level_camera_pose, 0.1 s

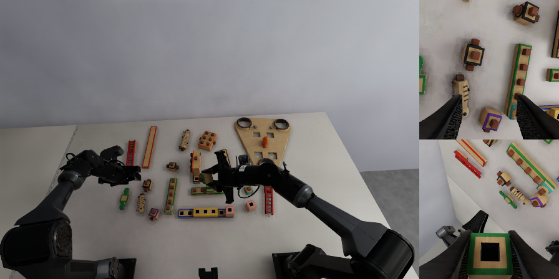R -23 631 340, -75 57 34, 20 68 -70, 31. L -313 729 387, 31 92 24, 94 -34 9, 50. Camera 887, -2 79 62, 100 3 0
R494658335425557534520568430031 L422682347531592524594466509050

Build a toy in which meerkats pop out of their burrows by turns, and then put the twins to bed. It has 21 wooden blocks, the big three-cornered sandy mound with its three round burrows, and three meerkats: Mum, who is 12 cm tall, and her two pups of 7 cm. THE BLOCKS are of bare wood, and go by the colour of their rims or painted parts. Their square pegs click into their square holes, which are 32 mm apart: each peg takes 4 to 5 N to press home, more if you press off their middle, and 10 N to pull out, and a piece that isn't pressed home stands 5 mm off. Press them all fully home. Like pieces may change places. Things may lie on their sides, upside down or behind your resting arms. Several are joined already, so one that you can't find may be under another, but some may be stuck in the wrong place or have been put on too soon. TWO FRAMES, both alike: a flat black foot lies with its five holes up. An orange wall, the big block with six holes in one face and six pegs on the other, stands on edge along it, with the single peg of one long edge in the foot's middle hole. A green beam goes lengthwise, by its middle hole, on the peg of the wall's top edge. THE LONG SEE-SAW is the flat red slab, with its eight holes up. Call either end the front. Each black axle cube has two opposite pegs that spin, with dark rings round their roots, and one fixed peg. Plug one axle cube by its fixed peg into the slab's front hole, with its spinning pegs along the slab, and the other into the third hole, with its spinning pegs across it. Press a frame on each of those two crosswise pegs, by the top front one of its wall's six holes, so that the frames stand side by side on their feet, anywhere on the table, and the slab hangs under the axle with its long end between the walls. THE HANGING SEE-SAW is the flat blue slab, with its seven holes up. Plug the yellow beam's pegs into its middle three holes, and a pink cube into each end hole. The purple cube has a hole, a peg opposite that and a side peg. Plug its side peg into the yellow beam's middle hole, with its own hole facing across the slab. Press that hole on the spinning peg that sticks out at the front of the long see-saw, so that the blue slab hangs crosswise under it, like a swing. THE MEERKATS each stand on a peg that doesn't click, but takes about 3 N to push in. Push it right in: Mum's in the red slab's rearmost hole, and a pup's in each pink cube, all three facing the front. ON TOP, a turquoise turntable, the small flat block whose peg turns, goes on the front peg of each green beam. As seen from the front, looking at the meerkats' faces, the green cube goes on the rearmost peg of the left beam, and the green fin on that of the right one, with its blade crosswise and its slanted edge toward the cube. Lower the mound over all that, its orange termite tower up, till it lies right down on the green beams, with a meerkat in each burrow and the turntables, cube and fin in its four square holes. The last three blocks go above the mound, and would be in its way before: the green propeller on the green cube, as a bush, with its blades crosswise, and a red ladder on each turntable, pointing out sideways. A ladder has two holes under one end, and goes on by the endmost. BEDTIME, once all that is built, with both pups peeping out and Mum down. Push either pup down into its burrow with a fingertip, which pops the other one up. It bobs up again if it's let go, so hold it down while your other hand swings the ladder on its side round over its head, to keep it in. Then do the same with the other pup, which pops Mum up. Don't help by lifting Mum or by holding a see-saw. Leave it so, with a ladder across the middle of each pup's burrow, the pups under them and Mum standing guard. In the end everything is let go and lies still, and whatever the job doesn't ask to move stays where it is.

R485657337420554525517561423000 L426670348540584536589456505049
